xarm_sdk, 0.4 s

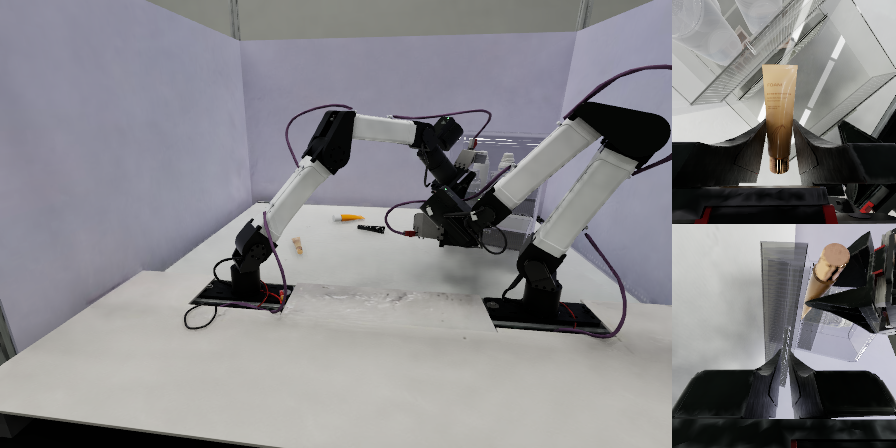R 219 -215 102, 95 -15 -27, 27 -2 96, 8. L 328 -187 131, 27 -63 -73, -92 -40 0, 39. Camera -674 9 403, 94 13 -32, 14 -99 0
right.set_servo_cartesian([219.0, -214.9, 102.4, 105.8, 1.0, 81.4])
right.set_gripper_position(82)
left.set_servo_cartesian([328.2, -187.5, 131.1, 180.0, -43.0, -66.4])
left.set_gripper_position(382)

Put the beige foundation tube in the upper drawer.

right.set_servo_cartesian([219.7, -215.5, 104.3, 105.4, 1.4, 81.3])
right.set_gripper_position(0)
left.set_servo_cartesian([325.3, -202.0, 150.6, 179.9, -46.7, -68.1])
left.set_gripper_position(213)
